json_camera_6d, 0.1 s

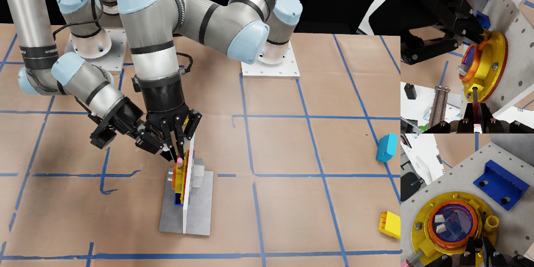R -76 53 643, 73 66 17, 2 -26 97, 11. L -48 46 542, 16 88 45, 93 -29 24, 10. Camera 814, 6 -49 -87
{"right": {"position": [-0.076, 0.053, 0.643], "rotation": [-0.678, 0.707, 0.201, 0.015, -0.259, 0.966], "gripper": 0.011}, "left": {"position": [-0.048, 0.046, 0.542], "rotation": [-0.343, -0.378, 0.860, 0.926, -0.289, 0.242], "gripper": 0.010}}

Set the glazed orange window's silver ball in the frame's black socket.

{"right": {"position": [-0.076, 0.053, 0.643], "rotation": [-0.678, 0.707, 0.200, 0.016, -0.259, 0.966], "gripper": 0.000}, "left": {"position": [-0.048, 0.049, 0.549], "rotation": [-0.341, -0.382, 0.859, 0.927, -0.291, 0.238], "gripper": 0.000}}
